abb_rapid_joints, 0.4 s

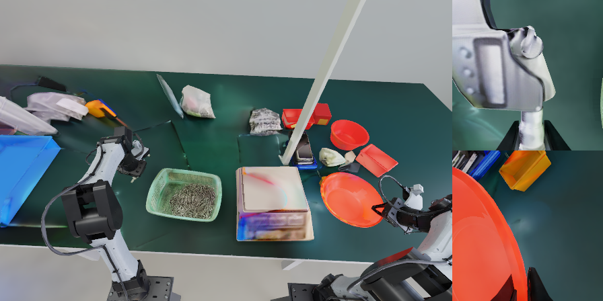R joints -55 84 76 -70 -36 -17, 247 -489 214, 58 19 -79, -39 -78 -48, 7. L joints 14 111 94 -63 -2 26, 395 415 125, 16 8 -98, -19 -98 -11, 18. Camera -49 36 865, 63 0 -78, 4 -100 3
T_ROB_R: MoveAbsJ [-54.6,84.1,76.5,-69.8,-35.7,-17.4], vmax, fine, tool0;
T_ROB_R: g_MoveTo 6.9;
T_ROB_L: MoveAbsJ [14.1,110.8,94.0,-63.0,-2.0,25.5], vmax, fine, tool0;
T_ROB_L: g_MoveTo 18.5;

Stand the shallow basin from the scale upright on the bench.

T_ROB_R: MoveAbsJ [-62.6,95.6,60.8,-46.4,-37.9,-24.8], vmax, fine, tool0;
T_ROB_R: g_MoveTo 0.0;
T_ROB_L: MoveAbsJ [18.3,121.1,91.7,-51.7,0.9,31.9], vmax, fine, tool0;
T_ROB_L: g_MoveTo 0.0;
